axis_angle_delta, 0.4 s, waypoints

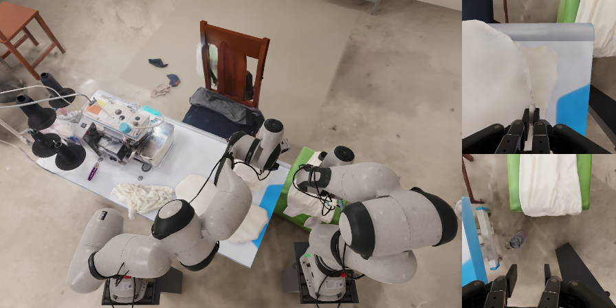R 293 -394 87, 1 4 -100, -55 -84 -4, 38. L 382 -166 111, -3 3 -100, -43 -90 -1, 9. Camera -145 -40 1288, 46 1 -89, -1 -100 -2

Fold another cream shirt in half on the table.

right position: -0.3 -0.9 0.3; rotation: -0.26 -0.55 0.79 1.8; gripper: 3.8
left position: 0.0 -4.5 -6.2; rotation: -0.40 -0.53 0.75 2.9; gripper: 0.0
